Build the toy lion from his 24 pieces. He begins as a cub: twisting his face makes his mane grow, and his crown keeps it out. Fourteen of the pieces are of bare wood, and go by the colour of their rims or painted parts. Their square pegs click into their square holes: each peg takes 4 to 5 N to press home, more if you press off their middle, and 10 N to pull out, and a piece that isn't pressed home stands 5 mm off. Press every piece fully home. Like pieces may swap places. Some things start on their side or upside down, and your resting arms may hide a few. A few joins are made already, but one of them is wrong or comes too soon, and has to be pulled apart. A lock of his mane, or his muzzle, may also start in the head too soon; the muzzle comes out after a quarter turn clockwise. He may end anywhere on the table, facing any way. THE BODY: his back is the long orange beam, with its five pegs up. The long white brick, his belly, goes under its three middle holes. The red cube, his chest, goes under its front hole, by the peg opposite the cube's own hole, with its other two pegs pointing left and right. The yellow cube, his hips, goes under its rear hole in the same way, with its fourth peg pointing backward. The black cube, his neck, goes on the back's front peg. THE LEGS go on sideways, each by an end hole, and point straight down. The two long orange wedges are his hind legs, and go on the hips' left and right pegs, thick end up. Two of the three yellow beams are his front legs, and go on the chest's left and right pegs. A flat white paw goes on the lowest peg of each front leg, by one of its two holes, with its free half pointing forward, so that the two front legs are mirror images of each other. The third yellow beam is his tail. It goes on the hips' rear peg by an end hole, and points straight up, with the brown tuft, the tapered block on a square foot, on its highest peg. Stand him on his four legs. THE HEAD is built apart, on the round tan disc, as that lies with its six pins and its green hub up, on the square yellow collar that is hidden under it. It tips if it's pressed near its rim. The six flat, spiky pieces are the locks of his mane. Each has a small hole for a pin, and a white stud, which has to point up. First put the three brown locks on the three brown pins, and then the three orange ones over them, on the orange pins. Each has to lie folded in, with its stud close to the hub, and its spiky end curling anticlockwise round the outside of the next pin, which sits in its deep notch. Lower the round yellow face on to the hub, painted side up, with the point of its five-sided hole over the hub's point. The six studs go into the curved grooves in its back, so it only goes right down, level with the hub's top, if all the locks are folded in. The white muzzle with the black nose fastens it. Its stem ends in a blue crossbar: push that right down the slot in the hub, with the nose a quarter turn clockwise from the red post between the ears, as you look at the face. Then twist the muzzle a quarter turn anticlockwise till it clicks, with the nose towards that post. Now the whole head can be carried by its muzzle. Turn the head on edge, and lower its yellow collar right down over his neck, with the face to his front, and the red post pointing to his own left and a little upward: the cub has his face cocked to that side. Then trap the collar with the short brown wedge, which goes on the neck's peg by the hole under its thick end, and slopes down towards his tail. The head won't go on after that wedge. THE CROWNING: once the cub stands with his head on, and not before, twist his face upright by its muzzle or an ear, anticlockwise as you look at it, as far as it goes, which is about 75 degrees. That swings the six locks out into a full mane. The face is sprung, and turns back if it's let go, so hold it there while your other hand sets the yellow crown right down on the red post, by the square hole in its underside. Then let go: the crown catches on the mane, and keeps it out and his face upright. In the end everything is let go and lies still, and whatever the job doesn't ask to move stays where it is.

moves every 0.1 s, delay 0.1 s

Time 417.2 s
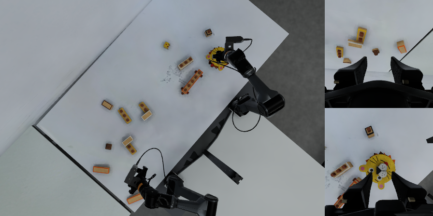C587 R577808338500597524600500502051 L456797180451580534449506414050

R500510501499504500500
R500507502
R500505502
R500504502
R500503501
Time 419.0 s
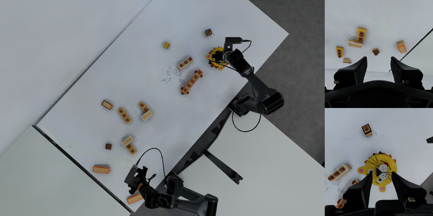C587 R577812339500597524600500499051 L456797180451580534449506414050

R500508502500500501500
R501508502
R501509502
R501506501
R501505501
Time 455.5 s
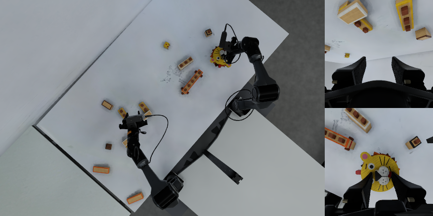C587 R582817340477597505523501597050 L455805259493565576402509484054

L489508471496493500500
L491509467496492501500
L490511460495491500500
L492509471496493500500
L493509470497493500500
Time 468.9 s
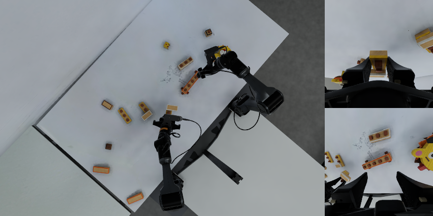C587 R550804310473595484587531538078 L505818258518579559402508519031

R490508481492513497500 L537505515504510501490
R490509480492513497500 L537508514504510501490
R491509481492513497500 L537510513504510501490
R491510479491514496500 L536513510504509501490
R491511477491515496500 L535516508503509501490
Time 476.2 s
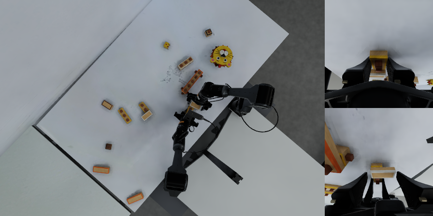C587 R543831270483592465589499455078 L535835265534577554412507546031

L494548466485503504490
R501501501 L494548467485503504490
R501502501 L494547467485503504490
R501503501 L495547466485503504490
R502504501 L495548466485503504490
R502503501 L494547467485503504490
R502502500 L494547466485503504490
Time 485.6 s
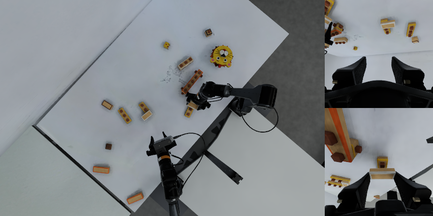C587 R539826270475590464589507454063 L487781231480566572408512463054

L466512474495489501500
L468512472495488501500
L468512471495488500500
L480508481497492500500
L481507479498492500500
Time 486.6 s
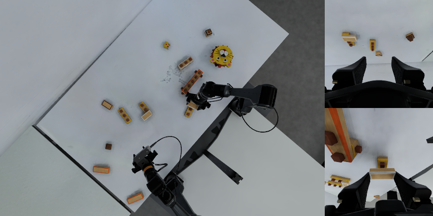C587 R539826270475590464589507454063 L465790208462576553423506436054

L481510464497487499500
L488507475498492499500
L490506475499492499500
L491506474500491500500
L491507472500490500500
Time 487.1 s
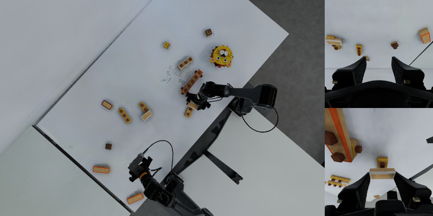C587 R539826270475590464589507454063 L459794196457579544434505425054

L492506476500492500500
L496503486500495500500
L497502488501496500500
L498502488501496500500
L498502488501496501500
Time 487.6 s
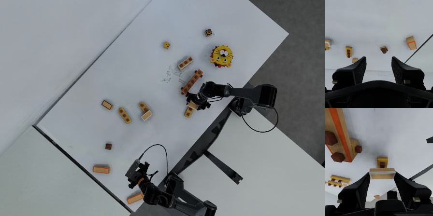C587 R539826270475590464589507454063 L457796187454580538442506419054

L499501490501496501500
L499501491501496501500
L498501491501496501500
L498502491501497501500
L498501492501497501500
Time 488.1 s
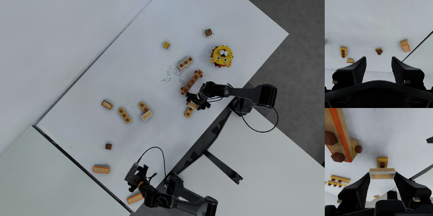C587 R539826270475590464589507454063 L456797182452580536447506416054

L499501495
L500500498
hold
hold
hold
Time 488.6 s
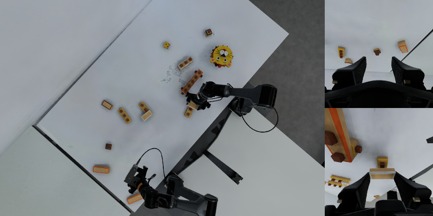C587 R539826270475590464589507454063 L456797181452580535447506415054

R498499503500500498490
R496498506500500497490
R495497508501499496490
R495498509501499495490
R496500507500499494490
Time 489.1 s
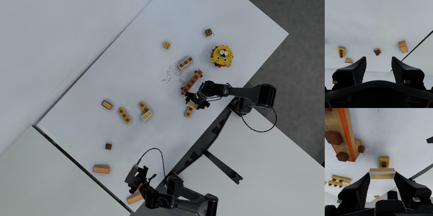C587 R538825271476590464589506455063 L457797181452580536448507415054

R496501506500499494490
R496502506500500495490
R496502506500500495490
R498503504500500497490
R499504502
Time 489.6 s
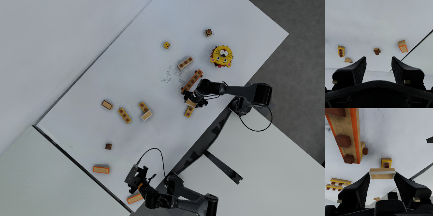C587 R536826273481592465590501456063 L456797181451580536448506415054

R499504502
R499505501
R499505502
R499504502
R500503501
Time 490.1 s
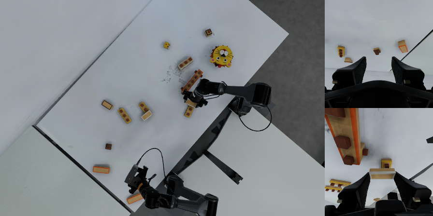C587 R536826273482592464590500456063 L456797181451580536448506415054

R500503501
R500503501
R500503501
R500503501
R500503501
R500502501
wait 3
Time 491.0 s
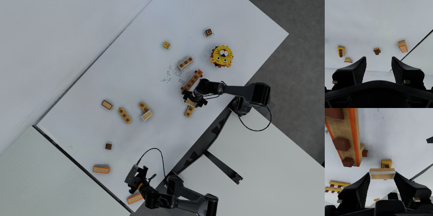C587 R536827274483592464589499455063 L456797181451580536448506415054

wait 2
R500501500
R500502501
R500503501
R500503501
R500503500
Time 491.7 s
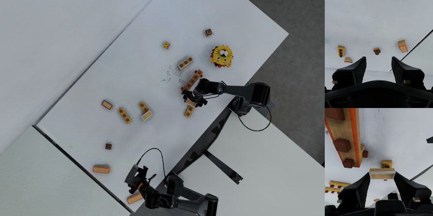C587 R536828274483592464590499456063 L456797181451580536448506415054

R500503500
R501503500
R501503500
R501503500
R500503499
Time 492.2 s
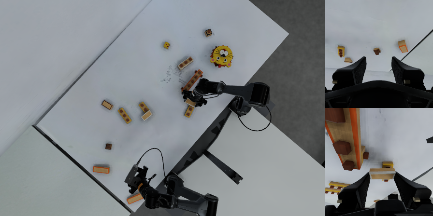C587 R536829274483592465590500456063 L456797181451580536448506415054

R500503499
R500503499
R501503498
R501504498
R501505498
R501506498
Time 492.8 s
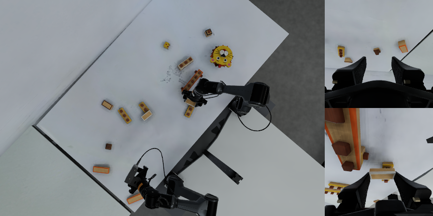C587 R536829274483592465590500456063 L456797181451580536448506415054

R502507499
R503508500500500498490
R503507500
R503507500
R503507500
R503507500
R503507500
R503507500
R503507500
R503507500
R502505498
R502503497499501499490
R503503497
R503502497
R503503499
R503503501
R502503501
R501503501
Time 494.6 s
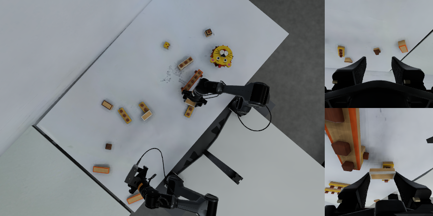C587 R536829274482592464590500456063 L456797181451580536448506415054

R499503499
R498503498
R499502496
R501502495
R502502496
R503503496
R504503498
R505503499
R504503500
R503503500
R502503500
R501503500
R502503499
R502503498
R502503498
R502503498
R502503498
R502502498
R502502498
R502502499
R502502499
R502502499
R502502499
R502502499
R502502499
R502502499
R502500499
R503499499
R502496500
R500494500501500500490
R499492500
R499490500
R499489501
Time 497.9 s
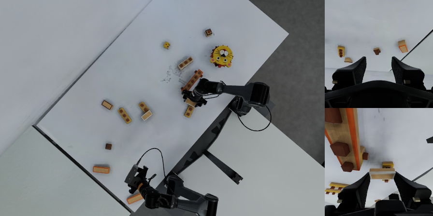C587 R536829274483592465589499454063 L456797181451580536448506415054

R497487501
R495485502500499503490
R494484503500500504490
R495487502501500503490
R495491500
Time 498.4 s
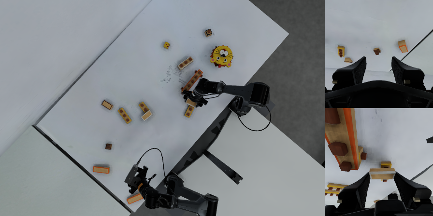C587 R537828274485592464589497455063 L456797181451580536448506415054

R495492501501500503490
R495493501501500503490
R495494500
R496495500
R497497500
R497497500
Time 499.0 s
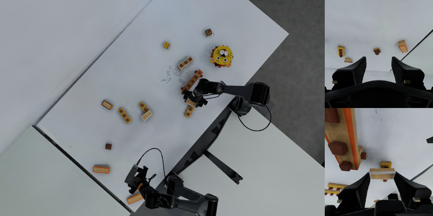C587 R537829274485592464589497455063 L456797181451580536448506415054

R496496500
R496495500
R496496499
R496496499
R496496499
R497496500
R497496500
R497496500
R497496500
R497496500
R497496500
R497496500
R498496500
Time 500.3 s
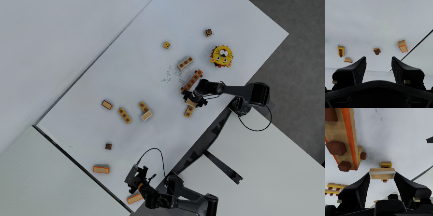C587 R537829274484592465589498455063 L456797181451580536448506415054

R498497500
R498497500
R498497500
R498497501
R498496501
R499497501
R499497501
R499497501
R499497501
R499497501
R499498500
R499498500
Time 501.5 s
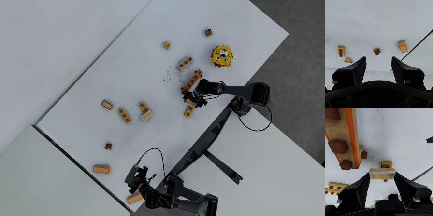C587 R537829274483592465589500455063 L456797181451580536448506415054

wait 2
R499500500
R499502499
R499503499
R499503499
R500504499
R500505499
R501505498
R501506498
R502507498
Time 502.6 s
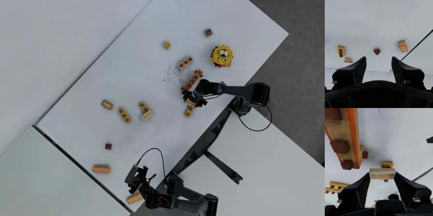C587 R536829274482592466589501455063 L456797181451580536448506415054

R501507498
R502507499
R503508499500499498490
R503508499
R502507500
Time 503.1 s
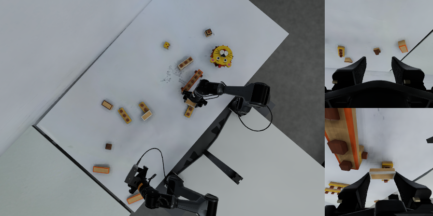C587 R536829274482592466589501455063 L456797181451580536448506415054

R502506500
R502506499
R502505499
R502505499
R502505499
R502505499
R502505499
R502505500
R502503500
hold
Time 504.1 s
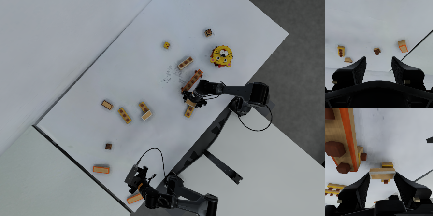C587 R537830274483592466589500455063 L456797181451580536448506415054

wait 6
R502504502
R504507504500500498490
R504507503
R504508503501499498490
R505509503
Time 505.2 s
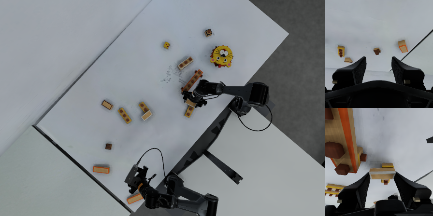C587 R537831274483592465590500456063 L456797181451580536448506415054

R506510503501499497490
R506511503501499497490
R508513503501498496490
R509515504502498495490
R509515504502498495490
R509514504501498496490
R508514504501498496490
R508514504502498496490
R507513504502498496490
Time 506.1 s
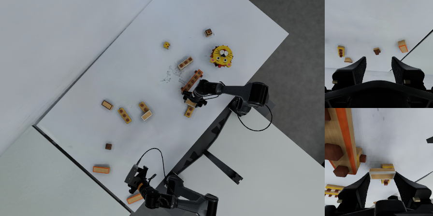C587 R537832274483592465590500456063 L456797181451580536448506415054

R507513504502498496490
R507513504502498496490
R508514504502498496490
R508514504502498496490
R507513504502498496490
R507513504502498496490
R507513504502498496490
R505510502501499497490
R502506501501500498490
R500501499500501500490
R498497498499502501490
R498498499
R498498500
R499498500
hold
R499499500
hold
R499498500
R499498499
R499498499
R499497500
R499497500500501500518
R499497500500501500518
R498497500500501501515
R498497500
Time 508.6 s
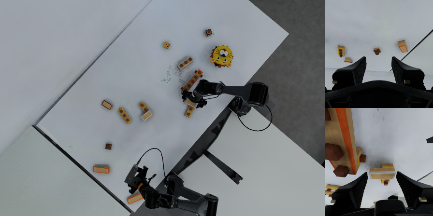C587 R537832274483592465590500456079 L456797181451580536448506415054

R498497500
R497497501
R497497501
R498483507
R499469514501502501500
R495452521502504502500
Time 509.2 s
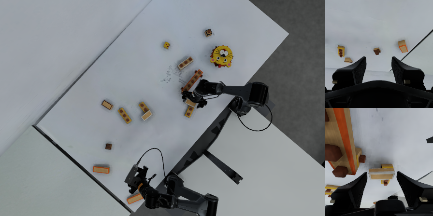C587 R537831274484592465590499456080 L456797181451580536448506415054

R492443527504506503500
R490441532506509504500
R491442536508511503500
R492455540509512502469
R493468543510513502469
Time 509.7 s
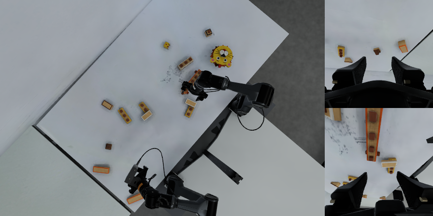C587 R533812286478594472586505449073 L456797181451580536448506415054

R495479539508512501483
R495486541508512501500
R494490543508512501500
R494491546509512501500
R495492548510513501500
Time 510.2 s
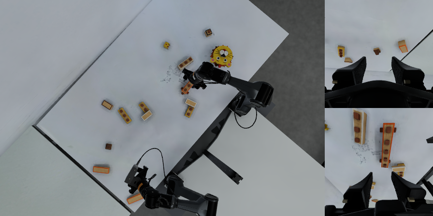C587 R531806304475596488576512436050 L456797181451580536448506415054

R496493550510513501500
R496493549509513502500
R498500547507512499500
R500506545505511495500
R500508537504509495500
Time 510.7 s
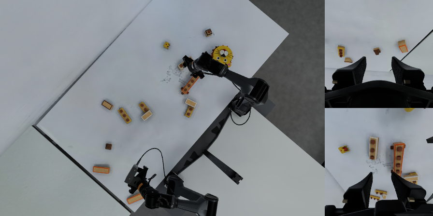C587 R531807321476597499567516428050 L456797181451580536448506415054

R502514532501509492500
R503518527499508491500
R504519525498507491500
R504513518499506493500
R504509514500505495500
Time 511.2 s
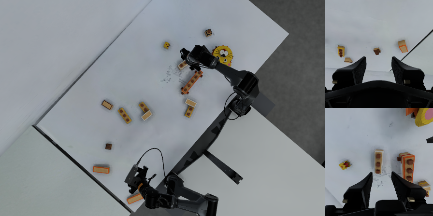C587 R532817332489599500562507422050 L456797181451580536448506415054

R503507511500504496500
R503506511500504497500
R502505510500503497500
R502503509500503498500
R501501508501503498500
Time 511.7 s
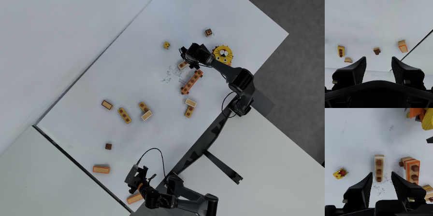C587 R534823334495600498560502420050 L456797181451580536448506415054

R501501508501503498500
R501500508501503498500
R502500508500503498500
R501497507501503499500
R501495505
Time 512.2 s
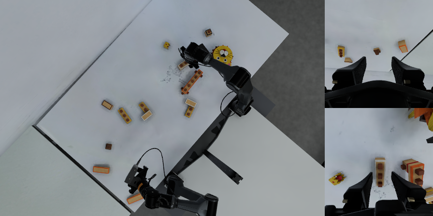C587 R534827336498600497559499420050 L456797181451580536448506415054

R500493505
R500493504
R500492504
R500493504
R500493504
R500493504
R500493504
R500493504
R500493504
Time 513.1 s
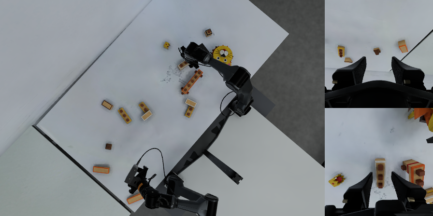C587 R534827336499600497559499419050 L456797181451580536448506415054

R500494503
R500496502
R500497501
R500497501
R500497501
R500497501
R500497501
R500497501
R500497500
R500498500
R500498500
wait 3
R500507501
R500514502
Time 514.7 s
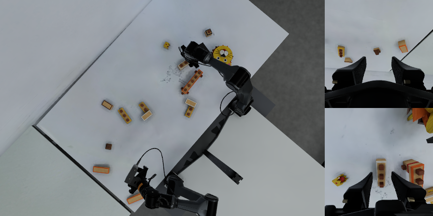C587 R534826337499600498558499418050 L456797181451580536448506415054

R500519502
R500521501
R500521500
R501520499499501499500
R501515499
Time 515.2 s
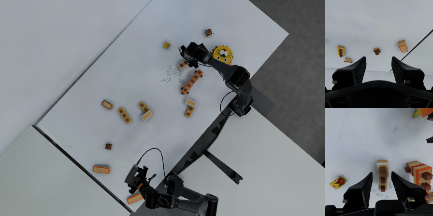C587 R534830338498600499557501418050 L456797181451580536448506415054

R502515500
R502515500
R502515500
R501515499
R501515499
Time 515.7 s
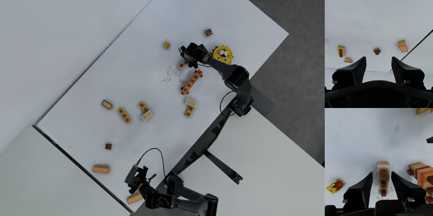C587 R534833338498600499557501418050 L456797181451580536448506415054

R501513499
R502511499
R502509499
R502508498
R501508498
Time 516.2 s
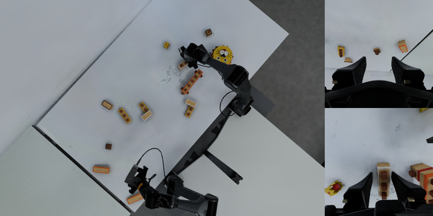C587 R534834338498600499557501418050 L456797181451580536448506415054

R501508498
R501508498
R501508498
R501508498
R501507498
R501504499
R500502500
hold
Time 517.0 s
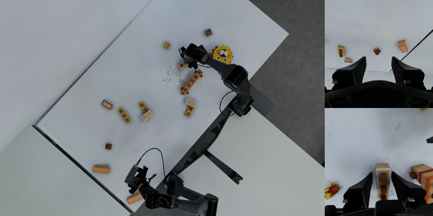C587 R535836338498600498557500418050 L456797181451580536448506415054

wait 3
R500500500500499500460
R500500500500499500460
R500500500500499500465
R500500500500500500469
R500500500500500500469
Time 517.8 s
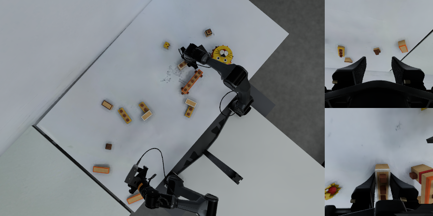C587 R535836338498600498557500418031 L456797181451580536448506415054

R500500500500500500469
R497486497500497501490
R494472493500495502490
R488466486501489502490
R482463480502485504490
R479468473502480504490
R479472470502477504490
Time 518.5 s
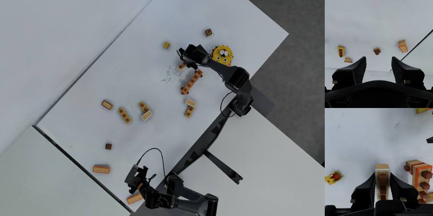C587 R532829334497600499565501424031 L456797181451580536448506415054

R479474469502476504490
R479474468502476505490
R480477467502476504490
R481480466502476504490
R482486465501476502490
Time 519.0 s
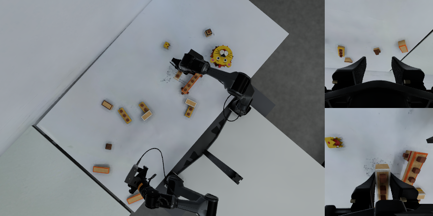C587 R523821322494600500586506449031 L456797181451580536448506415054

R484491464500476501490
R484493464500475500490
R485492463500475500490
R486493463500475500490
R486493463500476501490
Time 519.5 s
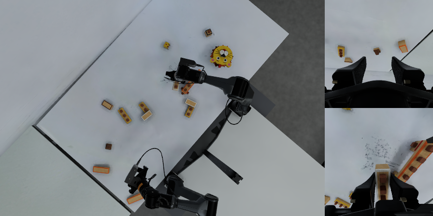C587 R516820307494600499598506481031 L456797181451580536448506415054

R487494462500476501490
R488495462500476500490
R490495462500475500490
R491495462501475500490
R492495462501475500490
